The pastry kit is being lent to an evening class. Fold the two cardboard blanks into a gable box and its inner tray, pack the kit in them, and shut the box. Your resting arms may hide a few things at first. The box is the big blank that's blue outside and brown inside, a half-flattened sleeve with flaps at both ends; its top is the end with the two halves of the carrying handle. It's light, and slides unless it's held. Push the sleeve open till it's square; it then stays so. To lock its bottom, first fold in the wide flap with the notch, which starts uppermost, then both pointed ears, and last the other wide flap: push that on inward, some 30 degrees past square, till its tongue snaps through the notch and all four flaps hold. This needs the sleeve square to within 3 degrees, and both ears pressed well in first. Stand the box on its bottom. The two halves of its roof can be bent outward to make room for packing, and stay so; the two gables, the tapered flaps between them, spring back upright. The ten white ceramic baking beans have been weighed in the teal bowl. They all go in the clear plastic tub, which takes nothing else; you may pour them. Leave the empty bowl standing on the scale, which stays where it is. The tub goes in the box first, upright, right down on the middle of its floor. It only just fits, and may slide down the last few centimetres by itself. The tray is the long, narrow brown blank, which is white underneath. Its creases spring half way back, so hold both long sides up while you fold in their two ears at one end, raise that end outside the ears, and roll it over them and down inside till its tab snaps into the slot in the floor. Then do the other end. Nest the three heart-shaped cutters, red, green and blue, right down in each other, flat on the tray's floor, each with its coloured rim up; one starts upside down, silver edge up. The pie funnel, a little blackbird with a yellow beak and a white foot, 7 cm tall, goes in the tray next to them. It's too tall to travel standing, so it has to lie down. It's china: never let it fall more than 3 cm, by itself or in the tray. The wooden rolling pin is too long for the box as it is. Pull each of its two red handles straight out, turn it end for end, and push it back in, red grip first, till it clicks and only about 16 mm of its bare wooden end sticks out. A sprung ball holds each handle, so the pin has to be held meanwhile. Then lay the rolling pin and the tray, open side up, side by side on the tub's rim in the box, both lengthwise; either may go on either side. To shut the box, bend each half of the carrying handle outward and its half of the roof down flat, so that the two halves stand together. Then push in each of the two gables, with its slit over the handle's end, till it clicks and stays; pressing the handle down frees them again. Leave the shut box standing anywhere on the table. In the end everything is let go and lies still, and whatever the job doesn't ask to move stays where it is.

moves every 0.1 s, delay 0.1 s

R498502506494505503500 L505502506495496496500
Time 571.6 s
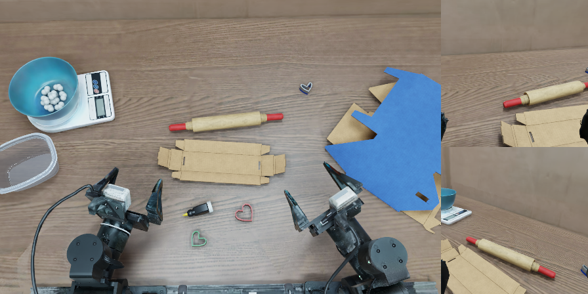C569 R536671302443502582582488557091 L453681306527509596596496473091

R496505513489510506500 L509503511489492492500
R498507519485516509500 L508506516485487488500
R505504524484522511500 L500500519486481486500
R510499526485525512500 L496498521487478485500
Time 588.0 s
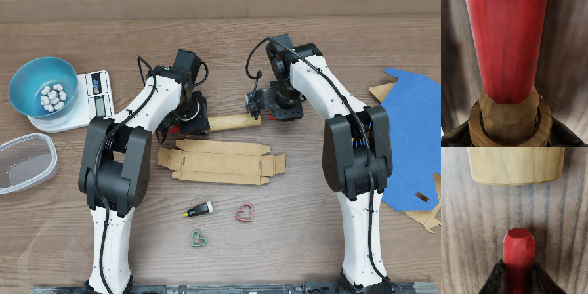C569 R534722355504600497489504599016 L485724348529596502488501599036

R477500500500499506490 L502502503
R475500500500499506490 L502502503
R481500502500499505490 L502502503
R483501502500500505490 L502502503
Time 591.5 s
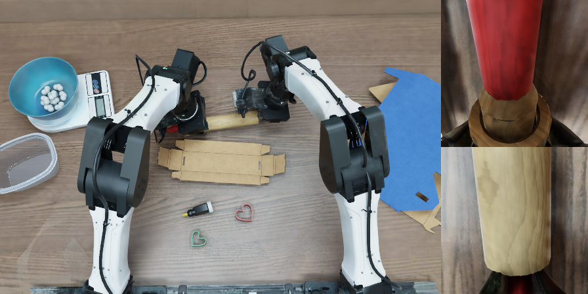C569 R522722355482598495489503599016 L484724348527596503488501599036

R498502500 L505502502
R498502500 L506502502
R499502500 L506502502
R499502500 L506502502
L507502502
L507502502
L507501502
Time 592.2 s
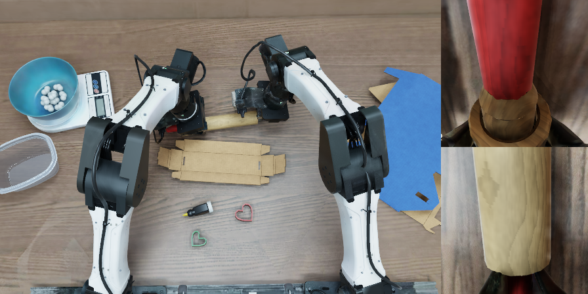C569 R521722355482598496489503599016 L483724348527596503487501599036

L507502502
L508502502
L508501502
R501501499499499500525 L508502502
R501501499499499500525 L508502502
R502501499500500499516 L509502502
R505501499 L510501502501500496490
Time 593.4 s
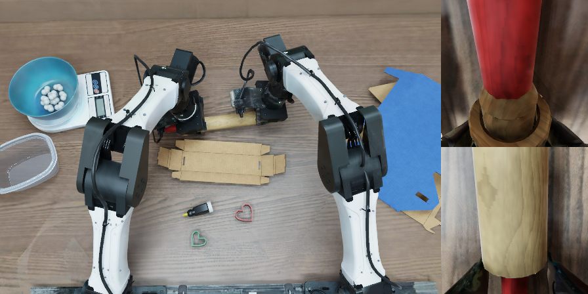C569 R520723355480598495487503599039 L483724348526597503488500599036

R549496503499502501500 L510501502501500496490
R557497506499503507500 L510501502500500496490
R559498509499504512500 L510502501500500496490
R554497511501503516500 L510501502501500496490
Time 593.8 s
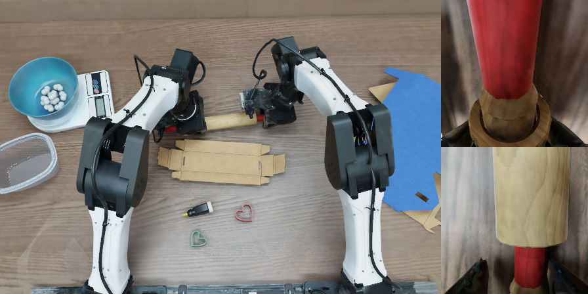C569 R525724354472595490486506599039 L483724348526597503488500599036

R541496510502502517500 L510501502501501496490
R532497507501501518500 L510502502501501497490
R525500503500500518500 L510501502501501497490
R522502500499500518500 L510501502501501496490
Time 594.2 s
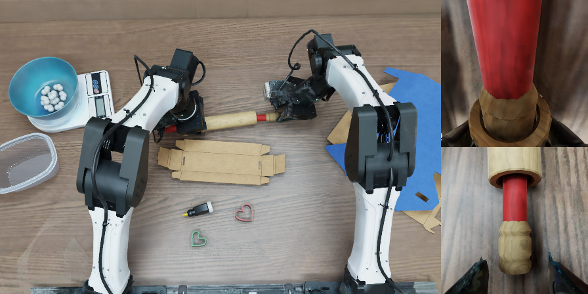C569 R531720356450586491487503599039 L483724348526597503487500599036

R522503501500501511500 L510501502501501496490
R523502503501502504500 L510502502501501497490
R524503504 L510501502501501497490
R526505504501503496500 L510501502501501496490
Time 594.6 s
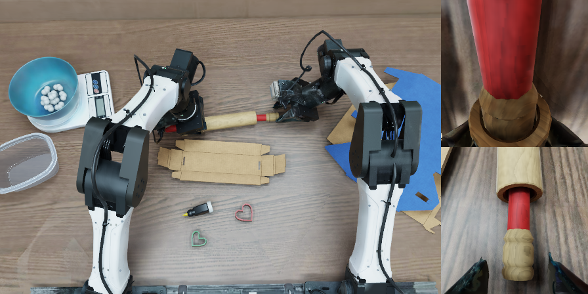C569 R530719356436576489485501599039 L483724348526597503487500599036

R528507504500503495500 L510501502501501496490
R529508503500503494500 L510502502501501496490
R525508503500503494468 L510501502501501497490
R517506503500502494468 L510501502501501497490
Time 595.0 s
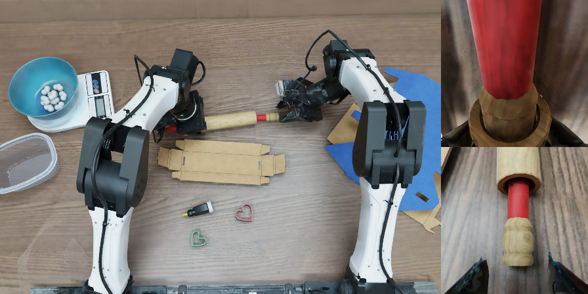C569 R534720356436576490486501599030 L483724348526597503487500599036

R508504501500500495487 L510502502501501496490
R503503500500500497500 L510502502501501496490
R502501501 L510501502501501497490
L510502502501501497490
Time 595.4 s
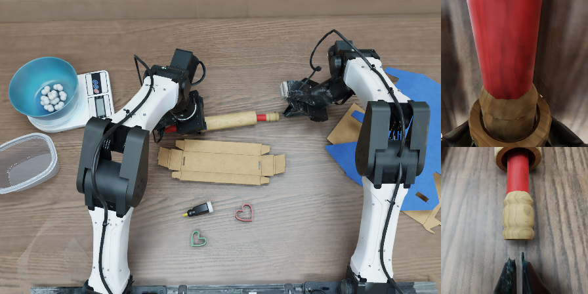C569 R537721356439579490487502599006 L483724348526597503487500599036

R489497498 L510502502501501496490
R479496496501499500500 L510501502501501496490
R475496494 L510501502501501496490
R470495490 L510501502501501497490
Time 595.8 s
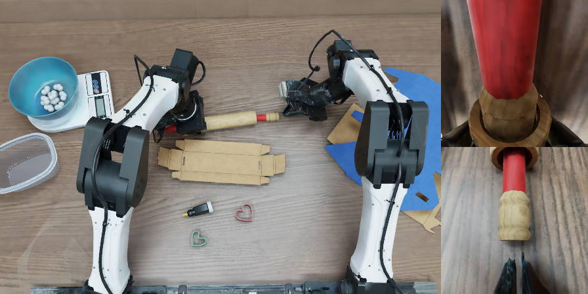C569 R535722357440579491487501599006 L483724348526597503487500599036

R472490493 L510501502501501496490
R476486496 L510502502501501496490
R482483499 L510502502501501497490
R484483499502502502500 L510501502501501497490
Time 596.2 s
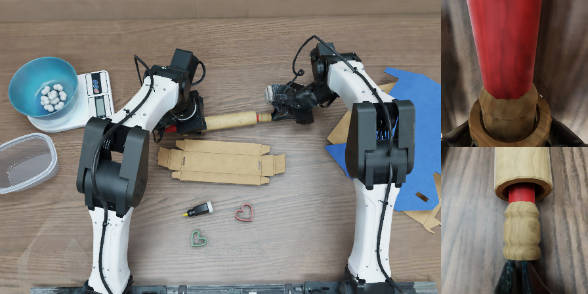C569 R528724355440579488485504599006 L483724348526597503487500599036

R485482499502501502500 L510501502501501496490
R484481497502501503500 L510502502501501496490
R485481496501500503500 L510502502501501496490
R484480497501500504500 L512502501501501496490
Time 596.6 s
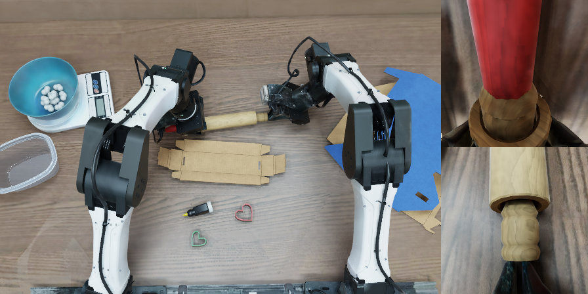C569 R526724355440579489486504599006 L483724348526597503487500599036

R483478497501501504500 L515503500500502496490
R484478498502501504500 L515503500500502496490
R486479498502501504500 L516503501501502495490
R488479498502501504500 L516503501501502494490
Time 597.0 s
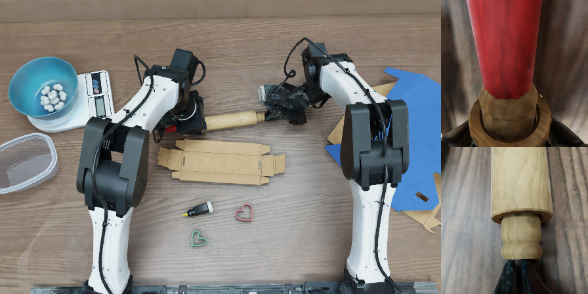C569 R524724355440579488486505599006 L483724348526597503487500599036

R488479498502500504500 L516503501501502495490
R489479498502500504500 L516503500500502495490
R489479498502500504500 L516503500500502495490
R489480498502500504500 L516503500500503495490
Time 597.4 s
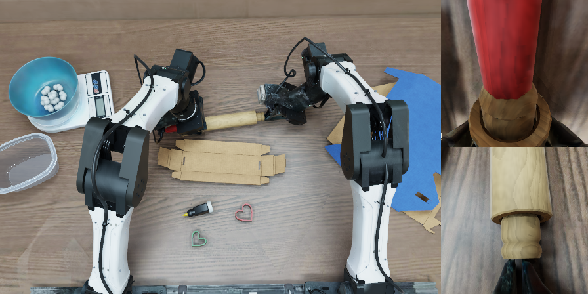C569 R524723355440579488487505599006 L483724348526597503487501599036

R490484499502499504500 L516503500500503495490
R491491498501499504500 L516503501501503495490
R491496497500499503500 L516502501501503495490
R492497497500499503500 L516503501501503495490
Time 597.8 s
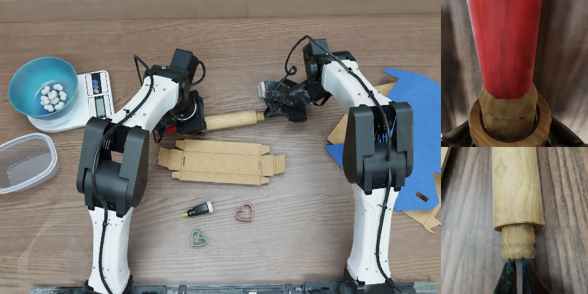C569 R524719355439579491488502599006 L483724348526597503487501599036

R492497497499499503500 L516503501501503495490
R492497497499498503500 L516503501501503495490
R492497498500498503500 L516503500500503495490
R493497499500498503500 L516503500500503495490
R493497498500499503500 L516503501501503495490
R493497499500499503500 L516503501501503495490
R493497497499498503500 L516503501501503495490
R493497498500499503500 L516503500500503495490
R493497499500499503500 L516503500500502495490
R493497498499499503500 L517503501501502495490
R493497498500499503500 L517502501501502495490
R493497499500499503500 L516503500500502495490
R494497498 L516503500500502495490
R491496497500498503500 L517503500500502495490
R489496497499498504500 L517503501501502495490
R487495496499498505500 L517503501501502495490
R484494496500497506500 L516503500500502495490
R485494496500497506500 L516503499500502495490
R486494496499497505500 L517503500500502495490
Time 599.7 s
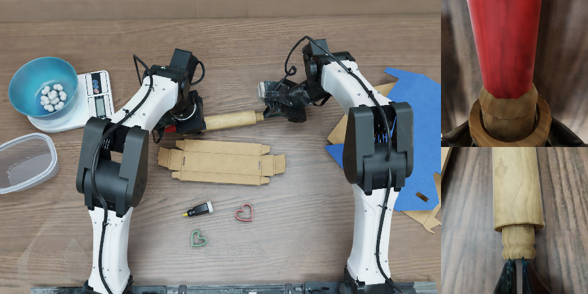C569 R523719355439579491488502599006 L482724348526597503487501599036

R487495496499498505500 L518503500500502494490
R487495498500498505500 L519503500500502494490
R487495497500498505500 L519503500500502495490
R488495496499498505500 L519503500500502495490
R488495496499498504500 L519503500500502495490
R488495496499498504500 L519503501501502494490
R488495497500498504500 L519503501501502494490
R488495497500498504500 L519503500500502494490
R488495496499498504500 L519503500500502495490
R488495496499498504500 L518503500500502495490
R488495497500498504500 L519503500500502495490
R488495497500498505500 L519503501501502494490
R488495496499498504500 L519503501501502494490
R488495496499498504500 L519503500500502495490
R488495497500498504500 L519503500500502495490
R488497497500498504500 L519503500500502495490
R489498496499498504500 L519503501501502494490
R490499495499498503500 L519503501501502494490
R490500495498498503500 L519503500500502495490
R490502495498498502500 L519503500500502495490
R491503495498498502500 L519503500500502495490
R491504495498498502500 L519503501501502494490
R492505495498498501500 L519503501501502494490
R492505494498498501500 L519503500500502494490
R492505495498498501500 L519503500500502495490
R492505494498498501500 L519503500500502495490
R492505494498498501500 L519503500500502495490
R492505494498498501500 L519503501501502494490
R492505494498498501500 L519503501501502494490
R492505494498498501500 L519503500500502494490
R492505494498498501500 L519503500500502495490
R492505494498498501500 L519503500500502495490
R492505494498498501500 L519503500500502495490
R492505494498498501500 L519503501501502494490
R492505494498498501500 L519503501501502494490
R492505494498498501500 L519503500500502495490
R492505494497498501500 L519503500500502495490
R492505494498498501500 L519503500500502495490
R492505495498498501500 L519503500501502494490
R492506494498498501500 L519503501501502494490
R492508494498498501500 L519503500500502494490
R493509494498498500500 L519503500500502495490
R493510493497498500500 L519503500500502495490
R499513495497499498500 L519503500500502494490
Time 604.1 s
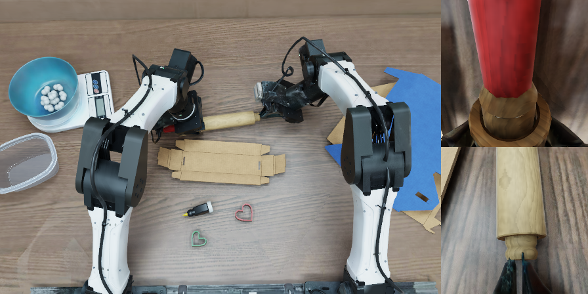C569 R521719354437577490486502599006 L481724348525597503487500599036

R500514495497499498500 L520503500500502494490
R500514495497499498500 L520503500500502494490
R500514495497499498500 L520503500500502494490
R500514495497499498500 L520503500500502494490
R500514495497499498500 L520503500500502494490
R500514495497499498500 L520503500500502494490
R500514495497499498500 L520503500500502494490
R500514495497499498500 L520503500500502494490
R500514495497499498500 L520503500500502494490
R500514495497499498500 L520503500500502494490
R500514495497499498500 L520503500500502494490
R500514495497499498500 L520503500500502494490
R500514495497499498500 L520503500500502494490
R500514495497499498500 L520503500500502494490
R500514495497499498500 L520503500500502494490
R500514495497499498500 L520503500500502494490
R500514495497499498500 L520503500500502494490
R500514495497499498500 L520503500500502494490
R500514495497499498500 L520503500500502494490
R500514495497499498500 L520503500500502494490
R505510499498501501500 L513501500500501495490
R511506502499502505500 L505500500500500496490
R510506502499502505500 L503500500501500497490
R510507501499502503500 L502501501501501498490
R516511503 L504501501
